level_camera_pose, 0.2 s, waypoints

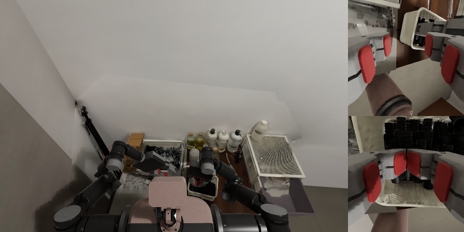R 130 1163 447, -5 100 -2, 96 4 -27, 8. L -36 1007 446, 56 83 1, 83 -56 -2, 66. Camera 1223, -2 73 69, 100 2 0
R532791362495600498596504473008 L491752361556583501583444498066

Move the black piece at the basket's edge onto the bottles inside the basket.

R532791361495600497596504473008 L491752361556583501583444498064
